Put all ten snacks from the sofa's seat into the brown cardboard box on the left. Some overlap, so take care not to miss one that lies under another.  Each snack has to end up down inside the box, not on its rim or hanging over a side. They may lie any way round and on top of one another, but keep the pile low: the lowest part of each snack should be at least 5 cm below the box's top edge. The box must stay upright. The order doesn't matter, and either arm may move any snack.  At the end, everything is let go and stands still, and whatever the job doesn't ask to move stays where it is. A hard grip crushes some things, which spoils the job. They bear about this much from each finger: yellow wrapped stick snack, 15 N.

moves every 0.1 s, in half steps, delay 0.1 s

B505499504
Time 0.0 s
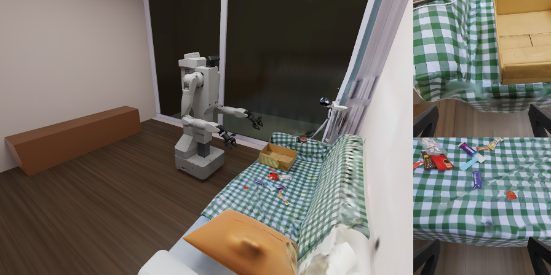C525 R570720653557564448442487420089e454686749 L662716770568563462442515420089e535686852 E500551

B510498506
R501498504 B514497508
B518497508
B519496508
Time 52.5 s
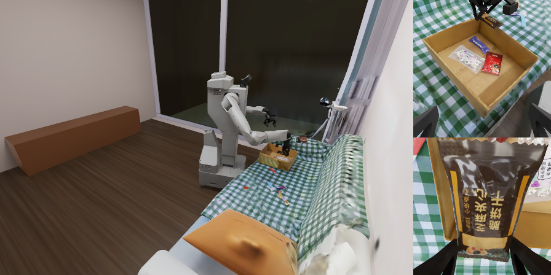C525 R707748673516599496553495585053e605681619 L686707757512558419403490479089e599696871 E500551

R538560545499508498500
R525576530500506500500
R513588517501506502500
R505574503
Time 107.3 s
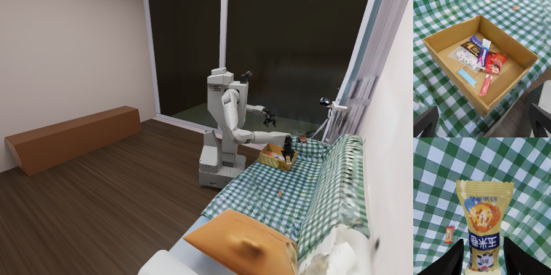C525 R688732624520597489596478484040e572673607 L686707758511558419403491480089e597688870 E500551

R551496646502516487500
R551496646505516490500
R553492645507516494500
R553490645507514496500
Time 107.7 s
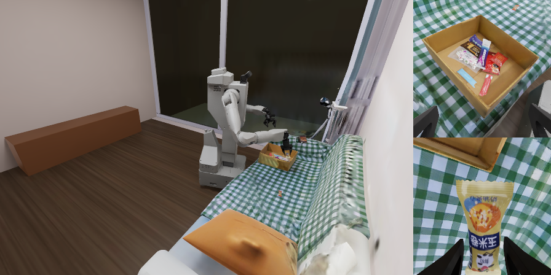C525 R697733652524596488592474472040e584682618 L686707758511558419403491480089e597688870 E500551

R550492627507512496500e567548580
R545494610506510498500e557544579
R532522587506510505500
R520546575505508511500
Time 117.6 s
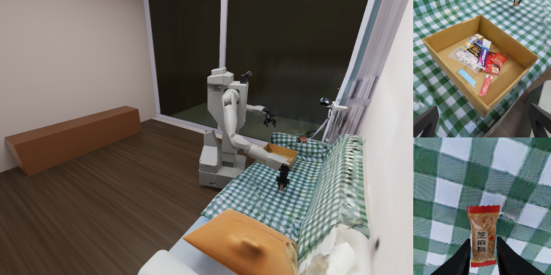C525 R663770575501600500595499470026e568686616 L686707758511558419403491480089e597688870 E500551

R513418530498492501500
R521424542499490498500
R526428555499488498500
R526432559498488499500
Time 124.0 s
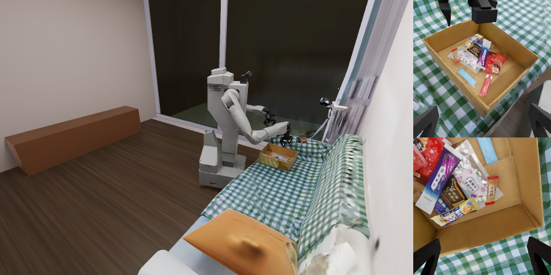C525 R711735696516599499582487556089e611687641 L686707758511558419403491480089e597688870 E500551

hold
hold
hold
hold
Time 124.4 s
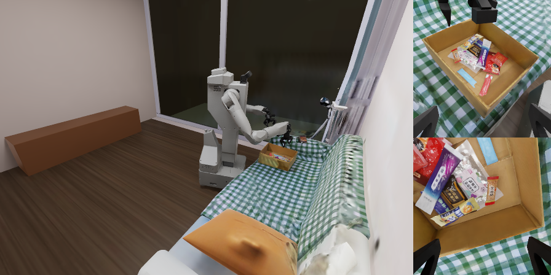C525 R711735696515599499582487556089e611687641 L686707758511558419403491480089e597688870 E500551

done
